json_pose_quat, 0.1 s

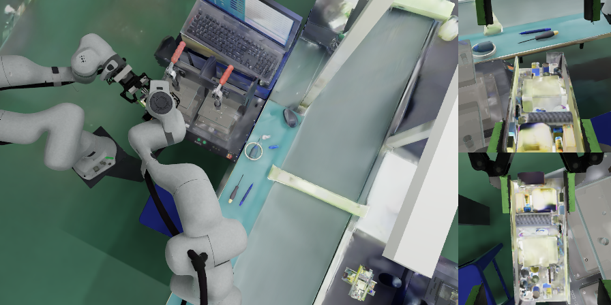R 328 253 264, -1 37 -93, 100 2 0, 88. L 327 329 205, 2 -95 -31, -100 -2 0, 61. Camera 274 -223 1441, 11 12 -99, 71 -70 0
{"right": {"position": [0.328, 0.253, 0.264], "rotation": [0.137, -0.686, -0.702, -0.131], "gripper": 0.088}, "left": {"position": [0.327, 0.329, 0.205], "rotation": [0.411, 0.575, -0.568, 0.420], "gripper": 0.061}}

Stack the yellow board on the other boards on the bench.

{"right": {"position": [0.328, 0.261, 0.245], "rotation": [0.150, -0.684, -0.700, -0.143], "gripper": 0.087}, "left": {"gripper": 0.021}}
